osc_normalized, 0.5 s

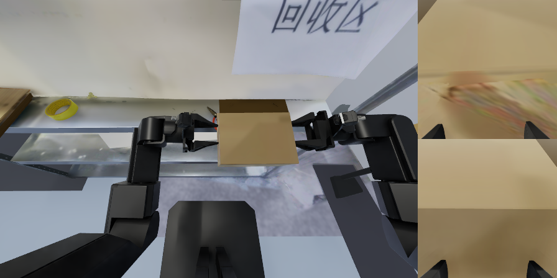R 424 -208 112, 6 97 -23, 97 0 26, 51. L 422 7 111, 7 -98 -19, -96 -2 -27, 50. Base. Camera 219 24 436, 50 0 -87, 0 -100 0

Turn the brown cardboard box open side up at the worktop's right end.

[0.073, -0.171, 0.078, -0.238, -0.496, -0.132, 0.00, 0.098, -0.164, -0.024, 0.250, -0.445, 0.121, 0.01, 0.000, 0.000, 0.000]
